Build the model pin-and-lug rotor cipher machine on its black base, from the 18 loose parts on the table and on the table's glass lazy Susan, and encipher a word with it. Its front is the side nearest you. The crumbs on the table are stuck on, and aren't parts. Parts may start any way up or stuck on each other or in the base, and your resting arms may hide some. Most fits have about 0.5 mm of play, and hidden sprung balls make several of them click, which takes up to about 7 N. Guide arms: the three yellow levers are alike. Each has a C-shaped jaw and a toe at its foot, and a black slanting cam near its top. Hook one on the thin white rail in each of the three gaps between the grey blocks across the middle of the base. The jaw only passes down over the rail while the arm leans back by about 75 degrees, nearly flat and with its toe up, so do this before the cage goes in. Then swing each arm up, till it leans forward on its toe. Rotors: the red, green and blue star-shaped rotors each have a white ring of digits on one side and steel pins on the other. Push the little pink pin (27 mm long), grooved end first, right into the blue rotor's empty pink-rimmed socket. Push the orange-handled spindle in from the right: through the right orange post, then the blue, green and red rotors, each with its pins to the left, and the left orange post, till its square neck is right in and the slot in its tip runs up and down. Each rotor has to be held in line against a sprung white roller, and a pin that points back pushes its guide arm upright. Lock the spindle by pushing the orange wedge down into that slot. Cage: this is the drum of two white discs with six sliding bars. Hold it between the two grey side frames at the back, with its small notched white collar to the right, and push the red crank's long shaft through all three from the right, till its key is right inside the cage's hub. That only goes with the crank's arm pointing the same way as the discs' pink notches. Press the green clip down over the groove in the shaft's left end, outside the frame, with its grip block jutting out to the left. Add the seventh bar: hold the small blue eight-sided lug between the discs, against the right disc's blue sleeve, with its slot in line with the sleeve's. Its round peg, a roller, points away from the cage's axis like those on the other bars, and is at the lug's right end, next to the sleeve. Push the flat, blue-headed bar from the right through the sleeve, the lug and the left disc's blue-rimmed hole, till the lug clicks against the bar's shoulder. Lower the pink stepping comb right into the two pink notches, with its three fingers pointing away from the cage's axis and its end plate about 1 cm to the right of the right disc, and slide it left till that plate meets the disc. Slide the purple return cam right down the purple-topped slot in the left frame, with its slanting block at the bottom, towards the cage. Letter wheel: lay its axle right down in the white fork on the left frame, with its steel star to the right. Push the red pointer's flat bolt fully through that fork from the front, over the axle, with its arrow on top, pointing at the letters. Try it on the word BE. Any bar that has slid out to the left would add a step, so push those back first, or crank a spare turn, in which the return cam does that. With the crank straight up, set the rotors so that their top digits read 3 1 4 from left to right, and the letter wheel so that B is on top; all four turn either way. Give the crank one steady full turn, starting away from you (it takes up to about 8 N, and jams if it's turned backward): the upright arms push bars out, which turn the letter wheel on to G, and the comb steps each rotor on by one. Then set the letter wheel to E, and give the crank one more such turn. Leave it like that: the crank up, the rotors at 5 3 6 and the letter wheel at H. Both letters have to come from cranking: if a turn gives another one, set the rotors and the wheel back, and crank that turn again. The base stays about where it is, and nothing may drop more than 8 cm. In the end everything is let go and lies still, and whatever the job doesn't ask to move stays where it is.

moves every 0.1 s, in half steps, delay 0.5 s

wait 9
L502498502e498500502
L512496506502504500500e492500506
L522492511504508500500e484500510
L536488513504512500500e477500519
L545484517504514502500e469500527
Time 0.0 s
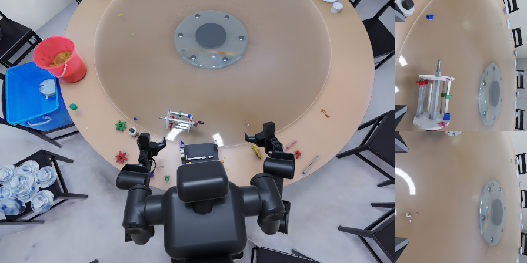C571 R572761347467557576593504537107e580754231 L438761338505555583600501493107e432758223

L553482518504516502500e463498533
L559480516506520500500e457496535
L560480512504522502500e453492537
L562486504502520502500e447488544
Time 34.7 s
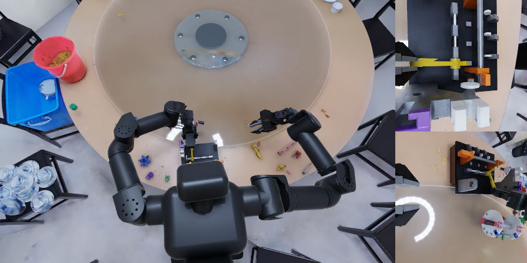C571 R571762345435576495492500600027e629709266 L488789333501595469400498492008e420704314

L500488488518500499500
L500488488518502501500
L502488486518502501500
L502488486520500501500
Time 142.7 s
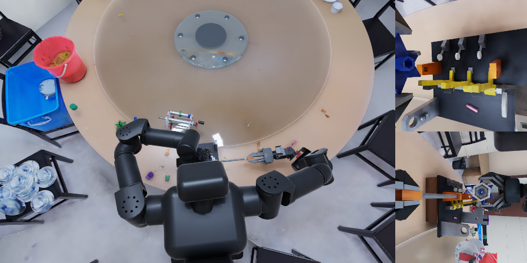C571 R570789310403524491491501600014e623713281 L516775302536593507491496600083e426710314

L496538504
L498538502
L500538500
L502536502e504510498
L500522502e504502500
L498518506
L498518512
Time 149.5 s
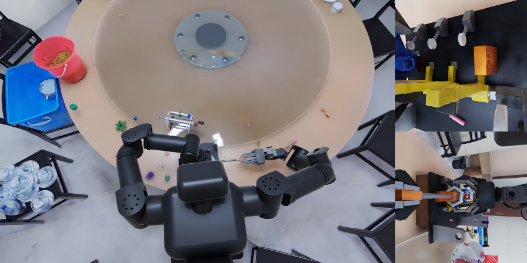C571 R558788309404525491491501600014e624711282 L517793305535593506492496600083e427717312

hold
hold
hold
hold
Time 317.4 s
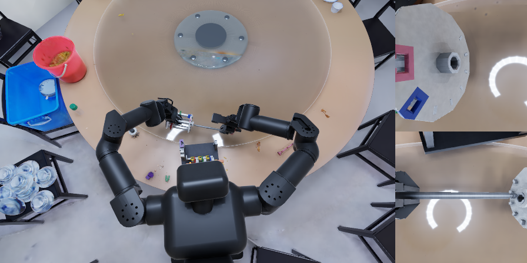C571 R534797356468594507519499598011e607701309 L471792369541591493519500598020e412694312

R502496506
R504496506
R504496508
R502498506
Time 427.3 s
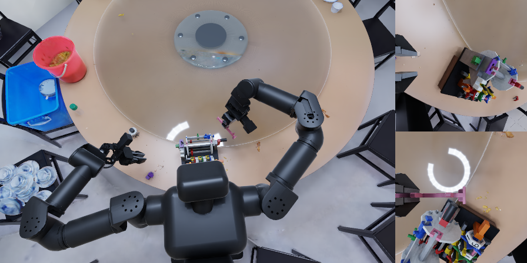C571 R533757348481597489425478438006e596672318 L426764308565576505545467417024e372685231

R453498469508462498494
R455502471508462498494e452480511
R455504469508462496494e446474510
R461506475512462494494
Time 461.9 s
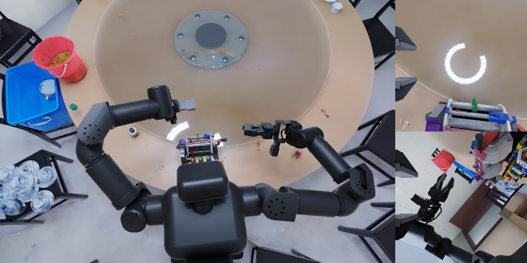C571 R553727333400503508492424436054e633693257 L464748360504598518520517403040e412655304

R511482526498510512500 L456494505508504490500
R517472536494514516500 L444492504514510488500
R519470539493514518500 L426494500514508486500
R513482526496510512500 L458494497510504490500
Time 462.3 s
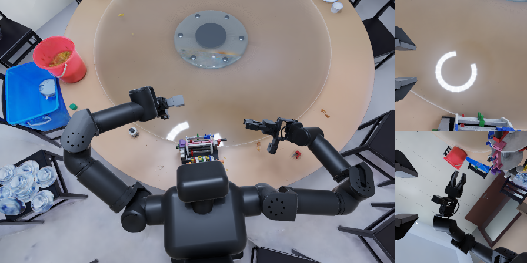C571 R554721339402492516496420440054e633693259 L454746367513596526520523405040e400657297

R515484526496510510500 L459502483508506492500
R523476537494514516500 L453504471512516492500
R525474543495516518500 L437512464512514492500
R515484526496510510500 L465506477508508494500
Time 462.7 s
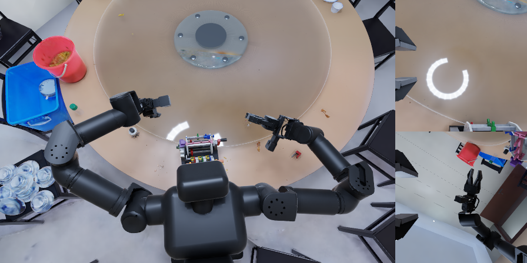C571 R556715345405482525501418443054e633692260 L443744369522592533518529406040e389662287

R519488525496510510500 L477512469508508496500
R531480537494516516500 L475516453512516498500
R535480543494518516500 L468528441510516494500
R521490527496510510500 L483514464506510496500
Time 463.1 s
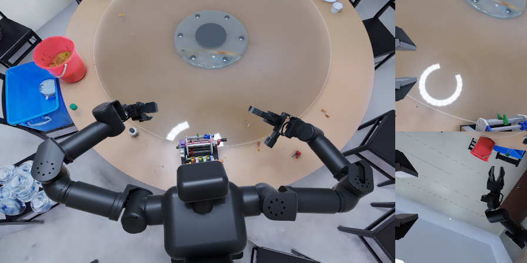C571 R560710352410472534505416445054e633692261 L433746365530588537512535407040e379669274

R523490525496510510500 L491518464504510498500
R533484535494516514500 L495522450508516502500
R539484541494518516500 L492534438508514500500
R525492525496510510500 L499518462506510498500
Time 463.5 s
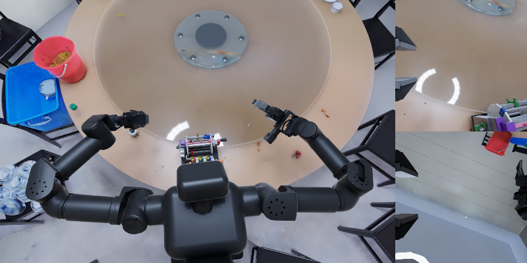C571 R565706359417465544508415448054e633692262 L426749357535585540505541409040e373680259

R527496525496510508500 L501520464506508500500
R541494535494516514500 L503528454508514506500
R547494539494520516500 L508540440506514504500
R531498523496512508500 L505524462504508502500
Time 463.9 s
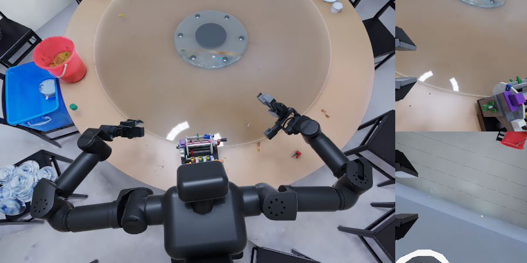C571 R571703366426459553512414450054e633691263 L423755347539583540496545411040e371694246

R535498525494512510500 L502506486
R551492538492520516500 L498494502
R547496539494520514500 L498494502
R551502532494518514500 L500496502
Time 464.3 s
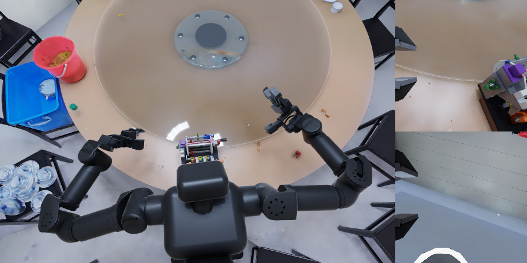C571 R579701373436454562515414451054e633691265 L423761337541582540487548413040e374704235

R559506530492520516500 L498496502
R559508528492520514500 L498496502
R557508528492520512500 L500496502
R563508532492522514500
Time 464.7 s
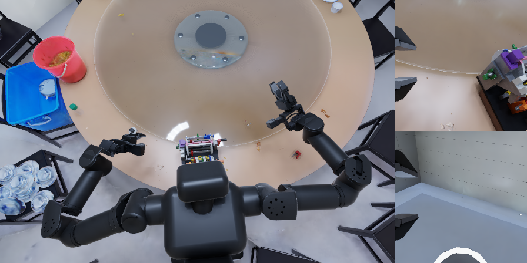C571 R587699379449451571517414452054e633691266 L424764334542582539485549414040e375707230

R557508528494520514500
R557514522494520514500
R565518520492522514500
R561520516492520512500
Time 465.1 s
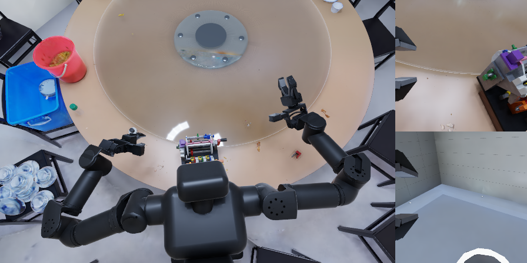C571 R599700386466450579521414454054e632690267 L424763334542582540485549414040e375707230

R560520514492520512500
R567522516492522514500
R562520514492520512500
R560522510492520512500
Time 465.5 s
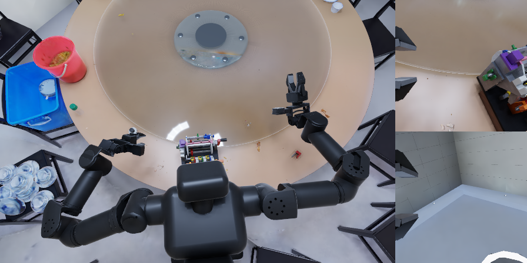C571 R612702391485451586523414455054e632690270 L424763334542582540485549414040e375707230

R564526506490522514500
R558526504492520512500
R558528502492520512500
R562532500490522512500
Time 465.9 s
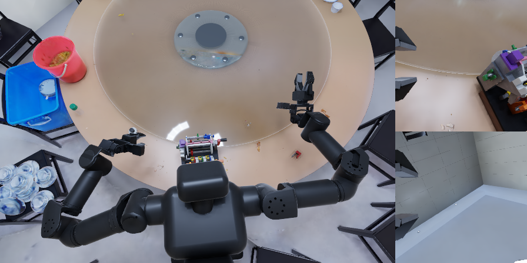C571 R626705395503455589525414456054e632690271 L424763334542582540485549414040e375707230

R558530496492520510500
R558530494492520512500
R562536494490524514500
R556532494492520512500
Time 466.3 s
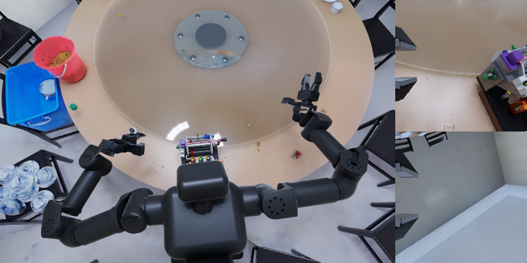C571 R638710396521461590528414456054e631689273 L424763334542582540485549414040e375707230

R550532489492520510500
R555538480490522512500
R547534483492520512500
R549534483492520512500
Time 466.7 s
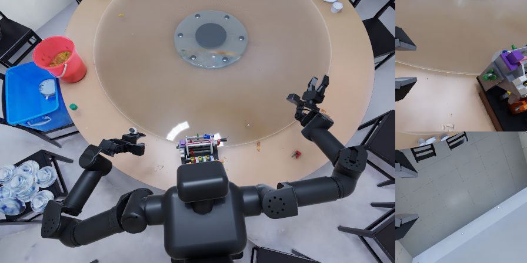C571 R651717395539470587529414457054e631689274 L424763334542582540485549414040e375707230

R551536482492522514500
R547534483492520512500
R541536477490520512500e498508502
R541544467490522514500
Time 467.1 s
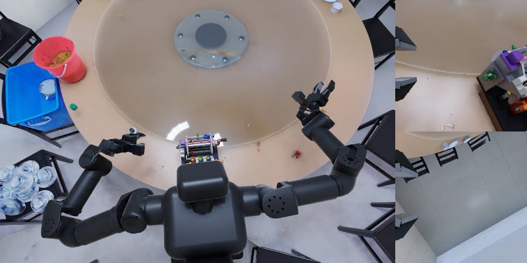C571 R663725392555480581531415458054e630689276 L424763334542582540485549414040e375707230

R535540469492520512500
R537540467490520512500
R537542467490522514500
R533538469492520512500
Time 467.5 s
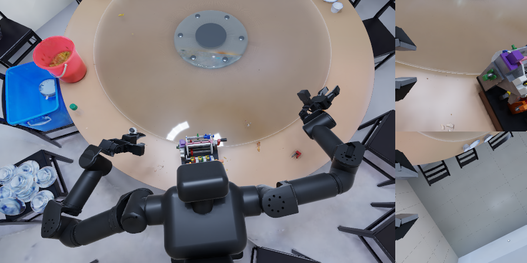C571 R673732389568491573533415458054e630689278 L424763334542582540485549414040e375707230

R527538467492520512500
R527546459490522516500
R521538465492518512500
R519536465492518512500
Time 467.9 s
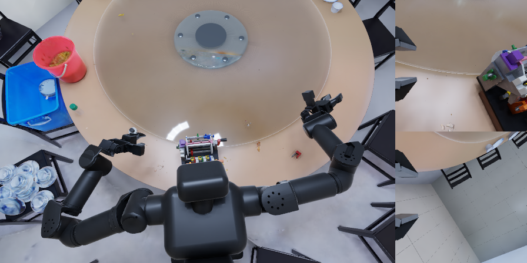C571 R681741382579503561536416459054e630690279 L424763334542582540485549414040e375707230

R519546457490522516500
R517536463492518512500
R509536462492518514500
R507546454491524518500
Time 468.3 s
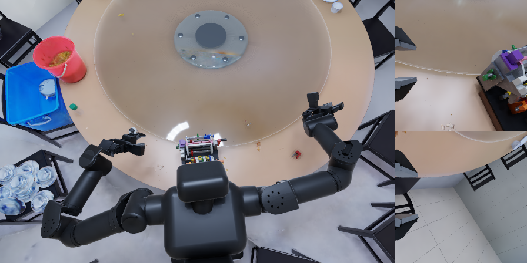C571 R686750374586516548538418458054e629691280 L424763334542582540485549414040e375707230

R505536464492518512500
R501534464494518512500
R501544452493522518500
R501534464492516514500
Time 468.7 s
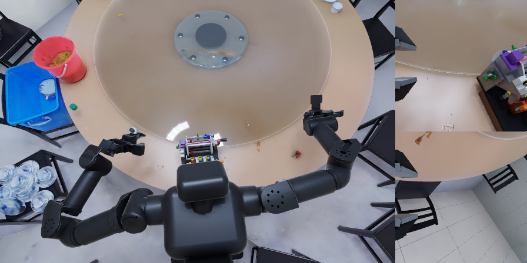C571 R690759366590528534541419457054e628691282 L424763334542582540485549414040e375707230

R493534462492518516500
R483544454493522520500
R487532466494516514500
R485532466494516514500
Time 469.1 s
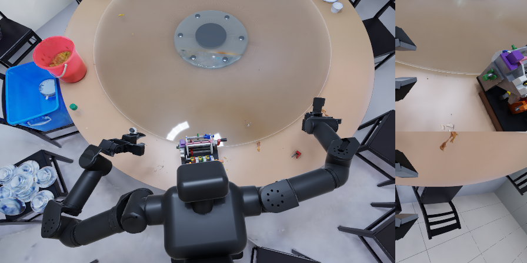C571 R690768357590540518544422455054e628692283 L424763334542582540485549414040e375707230

R477540459493522520500
R483530468494516514500
R479528471494516516500
R465538461495522522500
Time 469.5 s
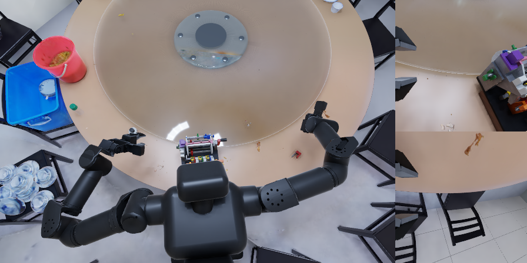C571 R688776348585552503547426453054e627693285 L424763334542582540485549414040e375707230

R475526475496516514500
R469526477496516516500
R455534469495520524500
R469524477496514516500
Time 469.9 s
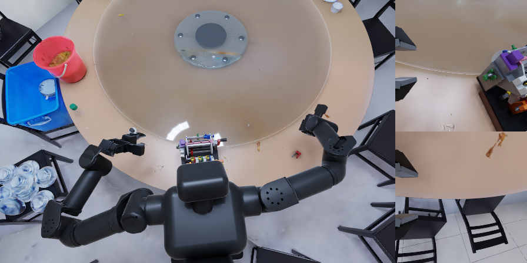C571 R684783341577563490550430449054e626694286 L424763334542582540485549414040e375707230

R467522481496516516500
R449530478497522524500
R466520485498514516500
R468518489498512516500
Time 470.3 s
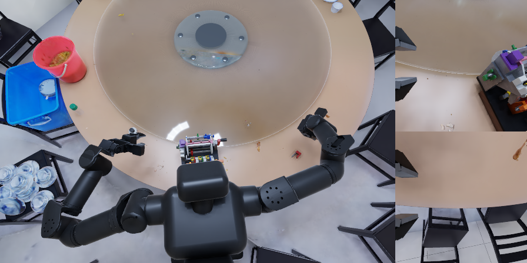C571 R676790335565573478553436444054e625695287 L424763334542582540485549414040e375707230

R456520489499516520500
R458520491499514518500
R480510493500508508500
R484510494500506506500
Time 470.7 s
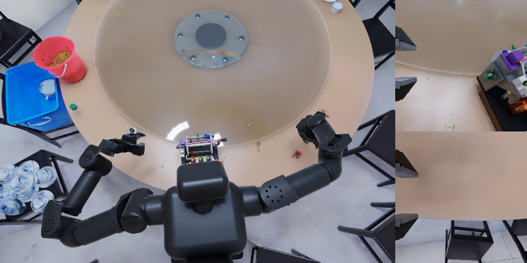C571 R667795330550581468554443438054e624696289 L424763334542582540485549414040e375707230

R478512495500508510500
R480512497500506510500
R484510498500506508500
R486510498500504506500
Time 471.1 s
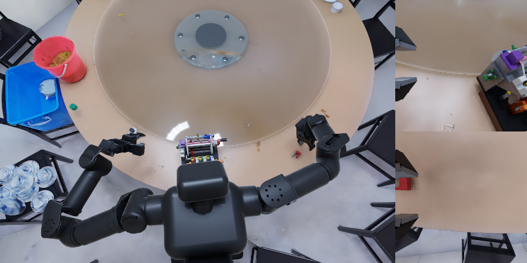C571 R660799328536586464554449433054e624698290 L424763334542582540485549414040e375707230

R490508498500502504500e500514494
R490506498500504504500e502514492
R492506496500504506500
R492506496500504504500
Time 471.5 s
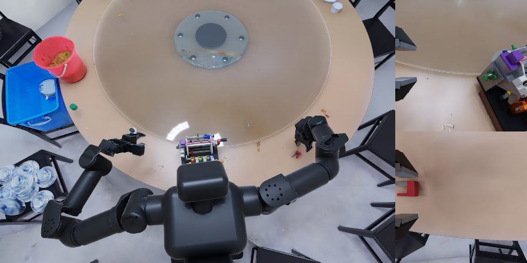C571 R656801328529588462554452431054e623699290 L424763334542582540485549414040e375707230

R492506500500504504500
R492504500
hold
hold
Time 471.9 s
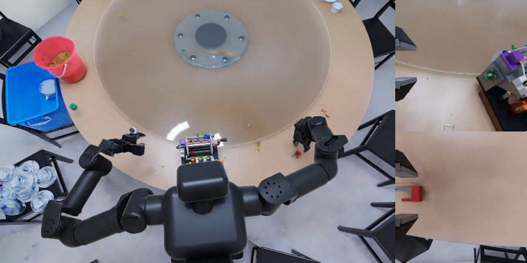C571 R653803327525589462554454429054e623701290 L424763334542582540485549414040e375707230

hold
hold
R504512494
R508522490
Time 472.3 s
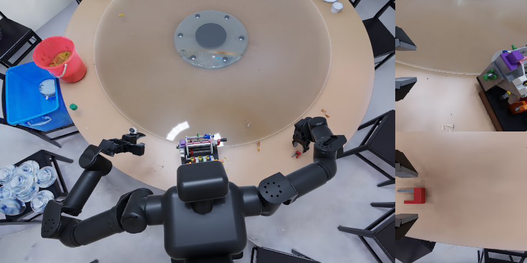C571 R652804327522589461554455428054e623701290 L424763334542582540485549414040e375707230

R508524488
R506520490
R506516490
R504508494
R502506494
R502508496
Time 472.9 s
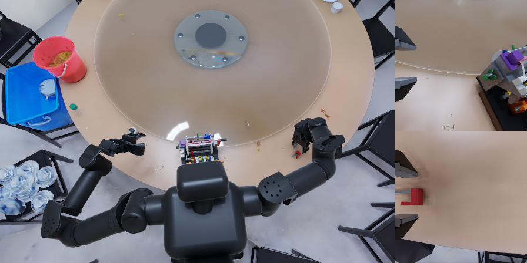C571 R653807326522590462553456428054e622703291 L424763334542582540485549414040e375707230

R504510494
R504510494e500514494
R502510494e500514494
R498508496
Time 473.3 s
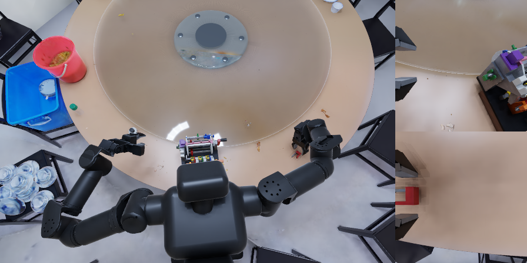C571 R653809325522590461553456428054e621704291 L424763334542582540485549414040e375707230

R502504498
hold
hold
hold
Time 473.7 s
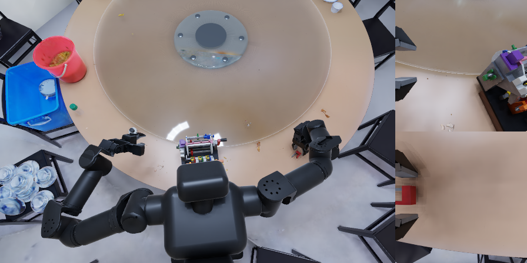C571 R654811324523589461554455428054e621706291 L424763334542582540485549414040e375707230

hold
R498500500500500500460
R498500500500500500460
R500500500500500500460
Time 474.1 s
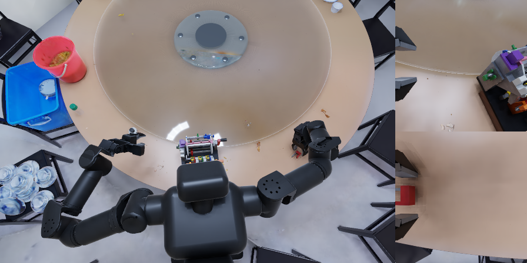C571 R654811324522589461553455428054e621707291 L424763334542582540485549414040e375707230

R502500500500500500471
R500500500500500500470
R498500500500500500470
hold
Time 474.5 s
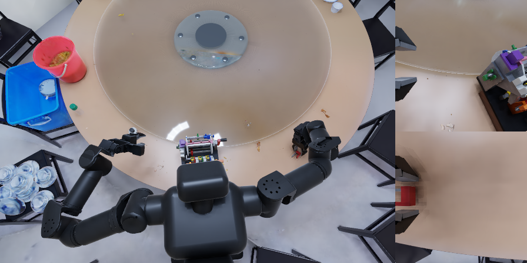C571 R654812324522589461554455428036e621707291 L424763334542582540485549414040e375707230

hold
hold
hold
R504474498
